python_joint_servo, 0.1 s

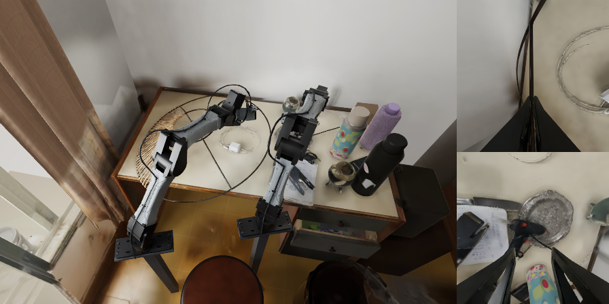R joints -39 109 96 -66 -9 -105, 331 -460 132, 24 1 -97, 89 -39 22, 55. L joints -48 133 122 -28 -22 63, 469 -196 171, 76 -28 -59, -61 3 -80, 6. Camera -388 -13 969, 62 -11 -78, -17 -98 0
right.servo_j([-0.675, 1.897, 1.676, -1.160, -0.159, -1.832])
right.gripper.move(0.055)
left.servo_j([-0.834, 2.324, 2.132, -0.492, -0.379, 1.095])
left.gripper.move(0.006)

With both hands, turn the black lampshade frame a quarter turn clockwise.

right.servo_j([-0.679, 1.900, 1.691, -1.175, -0.175, -1.843])
right.gripper.move(0.056)
left.servo_j([-0.837, 2.381, 2.183, -0.505, -0.413, 1.115])
left.gripper.move(0.000)
